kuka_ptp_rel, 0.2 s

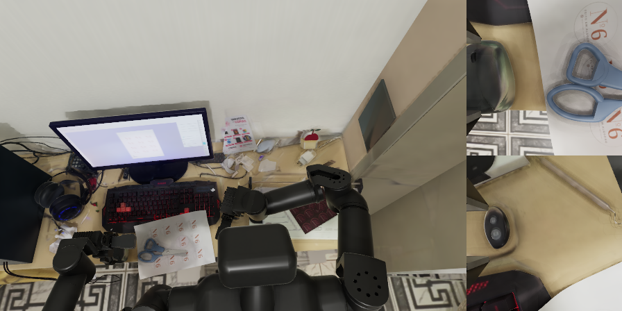R joints -72 -18 105 -112 27 30 78, 322 41 47, 11 -1 -99, 35 94 3, 50. L joints -112 121 -136 -119 -22 6 -70, 206 504 41, 0 0 -100, -100 0 0, 71. Camera 28 35 1166, 44 -1 -90, -6 -100 -2

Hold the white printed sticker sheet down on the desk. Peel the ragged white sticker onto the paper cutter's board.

R: PTP_REL {A1 -0.38, A2 0.59, A3 -0.70, A4 -0.47, A5 -0.19, A6 0.61, A7 1.09}
R: GRIP(49.1)
L: GRIP(70.3)
